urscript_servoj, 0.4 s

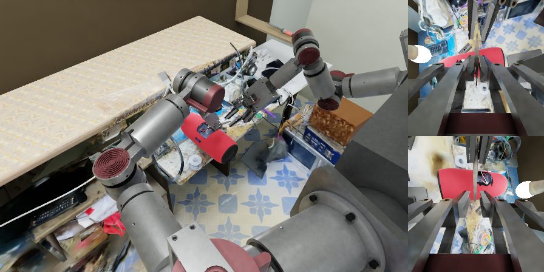R joints 146 -88 -102 -96 25 110 -42, 438 -86 159, 44 38 -81, 90 -17 41, 19. L joints 4 83 -13 -74 -78 66 20, 446 -14 178, 16 -50 -85, -96 14 -25, 8. Camera -15 476 845, 50 -46 -73, -68 -73 0
servoj([2.5472, -1.5286, -1.7751, -1.6707, 0.4411, 1.9265, -0.7310]) # right
rq_move(195) # right
servoj([0.0704, 1.4455, -0.2353, -1.2867, -1.3613, 1.1513, 0.3442]) # left
rq_move(230) # left

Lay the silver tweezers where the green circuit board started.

servoj([2.4333, -1.5234, -1.7714, -1.8988, 0.3721, 1.9299, -0.5939]) # right
rq_move(177) # right
servoj([0.0821, 1.4138, -0.2398, -1.3241, -1.3533, 1.1497, 0.3226]) # left
rq_move(255) # left
